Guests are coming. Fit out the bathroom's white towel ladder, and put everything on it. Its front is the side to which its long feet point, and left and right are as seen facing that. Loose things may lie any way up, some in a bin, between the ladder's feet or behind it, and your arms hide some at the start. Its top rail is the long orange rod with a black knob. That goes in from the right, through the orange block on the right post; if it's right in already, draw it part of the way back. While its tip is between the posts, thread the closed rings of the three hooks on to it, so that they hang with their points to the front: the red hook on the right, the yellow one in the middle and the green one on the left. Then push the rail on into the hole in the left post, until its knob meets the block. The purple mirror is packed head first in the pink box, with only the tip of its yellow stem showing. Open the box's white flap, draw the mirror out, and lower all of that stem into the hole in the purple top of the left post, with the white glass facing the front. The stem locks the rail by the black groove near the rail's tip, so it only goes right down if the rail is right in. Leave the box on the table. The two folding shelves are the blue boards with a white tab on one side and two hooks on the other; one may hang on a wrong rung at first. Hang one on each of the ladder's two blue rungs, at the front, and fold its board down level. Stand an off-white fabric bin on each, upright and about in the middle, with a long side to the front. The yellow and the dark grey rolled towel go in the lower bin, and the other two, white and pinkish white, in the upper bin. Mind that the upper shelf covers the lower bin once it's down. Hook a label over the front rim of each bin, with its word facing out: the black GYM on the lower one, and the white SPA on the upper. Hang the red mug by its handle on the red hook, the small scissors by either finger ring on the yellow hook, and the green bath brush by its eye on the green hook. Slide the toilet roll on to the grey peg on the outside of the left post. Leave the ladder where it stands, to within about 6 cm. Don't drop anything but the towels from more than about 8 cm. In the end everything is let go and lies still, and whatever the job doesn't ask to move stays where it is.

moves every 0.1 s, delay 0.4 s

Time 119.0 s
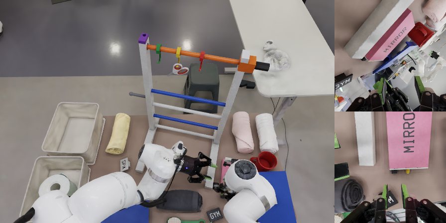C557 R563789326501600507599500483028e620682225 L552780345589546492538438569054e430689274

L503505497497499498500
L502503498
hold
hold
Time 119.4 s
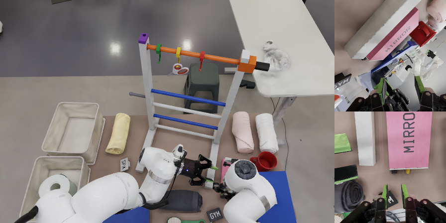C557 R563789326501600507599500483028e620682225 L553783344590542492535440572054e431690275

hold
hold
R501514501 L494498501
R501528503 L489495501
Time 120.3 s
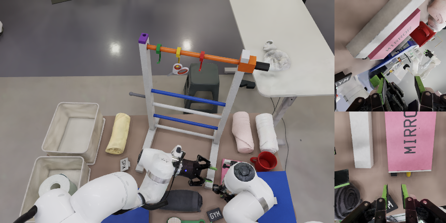C557 R563796326501600507599500483028e619681228 L551782344591541492533441574054e430690276

R500511503
R500509502
R501506501
R501506501
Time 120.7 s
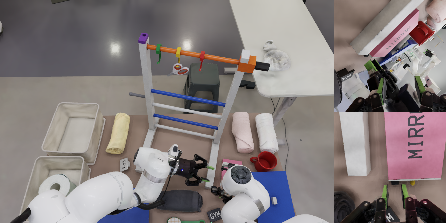C557 R563804327501600507599500483028e615679234 L548781344591541492533441574054e428688275

R501507502
R501508502
R501508502
R500504502
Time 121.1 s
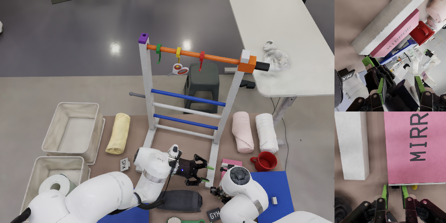C557 R563807327501600507599500483028e613678237 L548781344591541492533441574054e428688275

R500502502
R501501501500501500472
R501501501500501500472
R501501501500500499475
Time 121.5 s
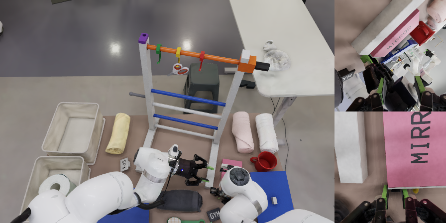C557 R563810327501600507599501483028e611678239 L548781344591541492533441574054e428688275

R500500501500500499484
R500500501500500500484
R500500500500500500484
hold
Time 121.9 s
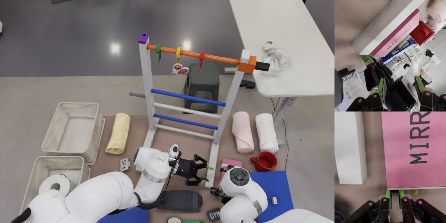C557 R563810327501600507598500483016e611678239 L548781344591541492533441574054e428688275

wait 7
R499494497495501501490
R499487495490502502490
R498481494486503503490
R498480496487503503490
R498482495487502503490
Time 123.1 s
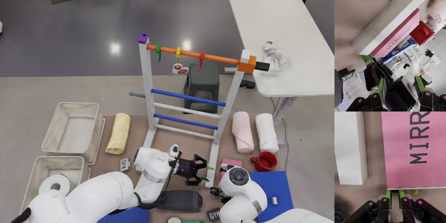C557 R563810327501600507599500483016e611678240 L548781344591541492533441574054e428688275

R498482496487502503490
R497481497487503503490
R498480497487503503490
R498480498488502504490
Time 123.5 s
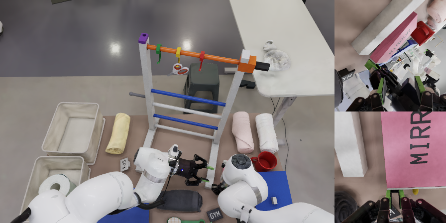C557 R563804325498600491598500479016e612678241 L548781344591541492533441574054e428688275

R499480500488503504490
R498480500487503504490
R498480501487503504490
R499480502488503504490
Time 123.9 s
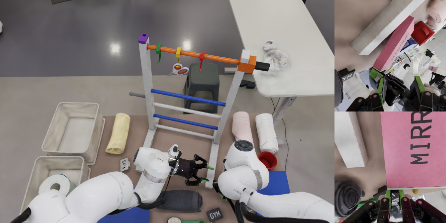C557 R563796323493596471597500474016e611677245 L548781344591541492533441574054e428688275

R500481502488503504490
R500481503488503504490
R500481505488502504490
R500482505488502505490 L505502499
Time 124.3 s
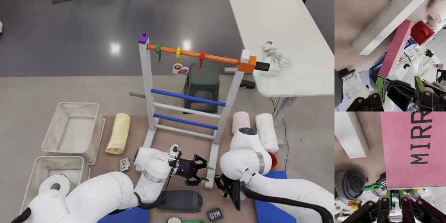C557 R562789323486588455595500470016e608677252 L548781344591541492533441574054e428688275

R500483505488503505490 L510505499
R500489504493502503490 L508504500
R500490504494501503490 L507504501
R500489503493502503490 L506502500500499499500
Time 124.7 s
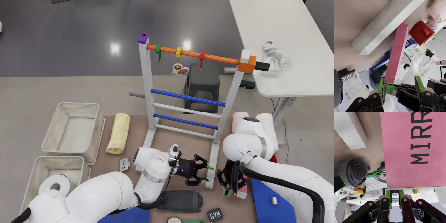C557 R562783323480580444594500466016e604677258 L548781344591541492533441574054e428688275

R501489505492502503490 L508504500
R501494504496501502490 L505503500
R499494503496501502490 L504501501
R500492503495502503490 L505501500
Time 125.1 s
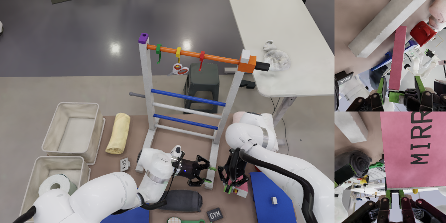C557 R562778325474572435593500463016e600678264 L551783343591541491533441574054e430689276

R501490505494501503490 L507503500
R501491505494501502490 L507504500
R500494502496501501490 L504502501
R500497501
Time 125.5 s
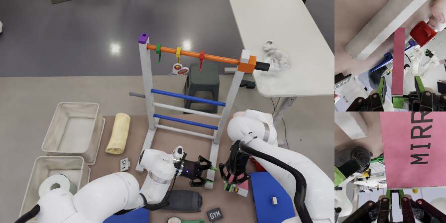C557 R563775326470564430592500460016e597680269 L553784343591540492533441574054e432691276

R500498500
R500498500
R500498500
hold
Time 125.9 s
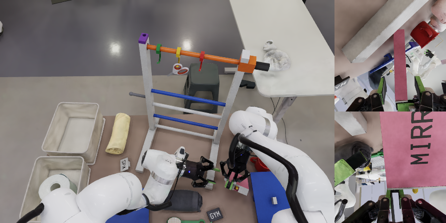C557 R563773327467559426591499459016e595681274 L556785343591540492533441574054e433692277

hold
hold
hold
hold
hold
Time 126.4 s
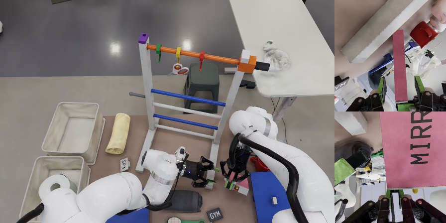C557 R563773327467559426591500459016e595681273 L556785343591540492533441574054e433692277

hold
L513505499501501499500
L524510498503502500500
L522510499
L517507501
L514504501501501499500
L516507500
L515508500
